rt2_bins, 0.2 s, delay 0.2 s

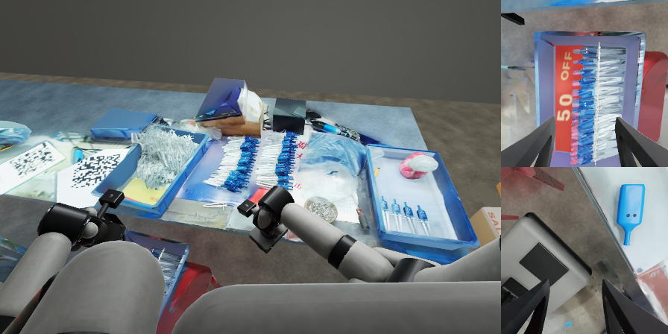R 412 40 69, 11 11 -99, 72 -69 0, 47. L 382 451 161, 34 6 -94, -21 -97 -13, 50. Base. Camera 63 58 763, 69 3 -73, 0 -100 -4

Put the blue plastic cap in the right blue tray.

0 128 128 128 128 128 128 123 128 128 128 128 128 128 113 136 128 128
